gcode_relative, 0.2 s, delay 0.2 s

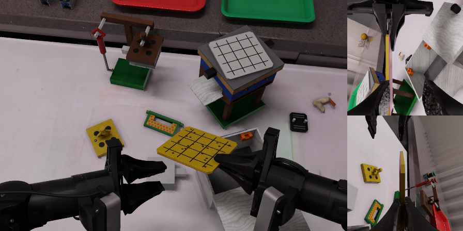R 235 -40 225, 34 91 -23, 52 2 85, 5. L 197 64 222, 42 -86 -28, -54 2 -84, 34. Camera 2 15 752, 51 6 -86, 11 -99 0

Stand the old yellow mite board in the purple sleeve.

T1 G91 G1 X0.0 Y0.0 Z0.0 A0.0 B-0.2 C0.1 S0.0
T2 G91 G1 X0.0 Y0.0 Z0.0 A0.0 B0.0 C0.0 S34.2
